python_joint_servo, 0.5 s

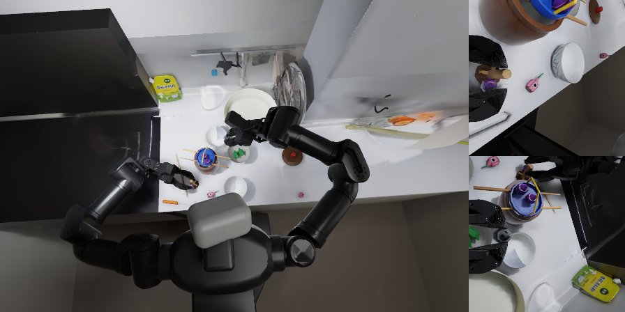R joints 89 -133 -107 -112 -86 66 8, 466 -36 224, 24 55 -80, 92 -39 1, 21. L joints -31 68 -50 -109 24 1 -72, 305 151 63, -29 -70 -65, -92 38 1, 32. Camera 77 -49 1219, 29 -1 -96, -7 -100 -1
right.servo_j([1.558, -2.319, -1.874, -1.955, -1.502, 1.159, 0.142])
right.gripper.move(0.021)
left.servo_j([-0.549, 1.189, -0.869, -1.902, 0.425, 0.023, -1.250])
left.gripper.move(0.032)

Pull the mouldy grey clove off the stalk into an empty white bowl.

right.servo_j([1.614, -2.658, -1.686, -1.519, -1.159, 1.004, 0.368])
right.gripper.move(0.009)
left.servo_j([-0.570, 1.087, -0.839, -1.804, 0.373, -0.039, -1.387])
left.gripper.move(0.000)
